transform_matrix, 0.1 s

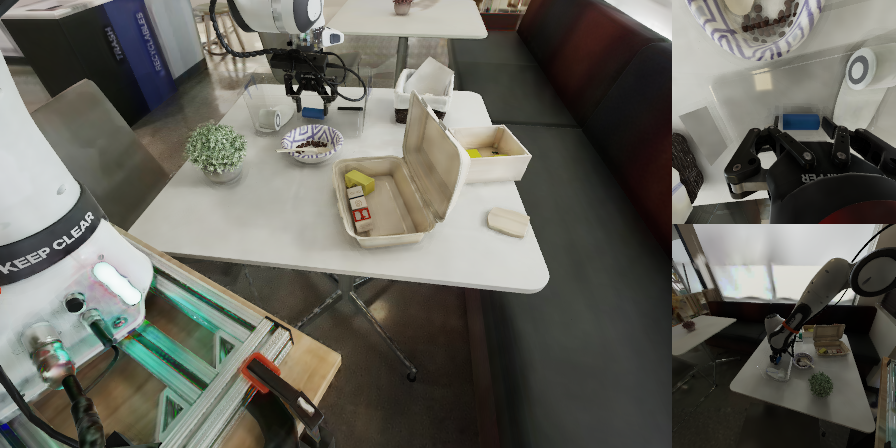R 675 120 22, 0 0 -100, -24 97 0, 76. Camera -40 -398 442, 60 38 -70, 51 -86 -2
matrix: -0.972 -0.237 -0.002 0.675 -0.237 0.972 -0.003 0.120 0.002 -0.002 -1.000 0.022; gripper: 0.076

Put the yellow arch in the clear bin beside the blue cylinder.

matrix: -0.971 -0.238 -0.001 0.675 -0.238 0.971 -0.001 0.120 0.002 -0.001 -1.000 0.025
